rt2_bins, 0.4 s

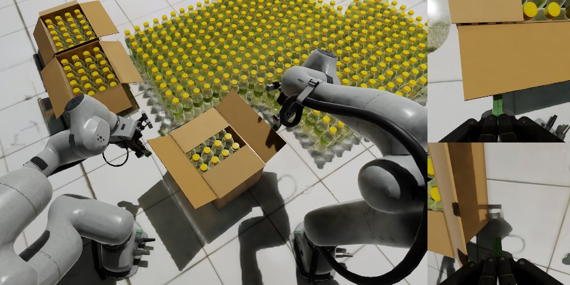R 390 -233 235, -22 30 -93, 56 -74 -38, 0. L 271 274 232, -2 -40 -91, -83 -51 24, 0. Camera -177 5 1144, 48 1 -88, 1 -100 -1

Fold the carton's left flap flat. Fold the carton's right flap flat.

0 110 151 153 128 128 128 255 142 110 143 127 128 128 254
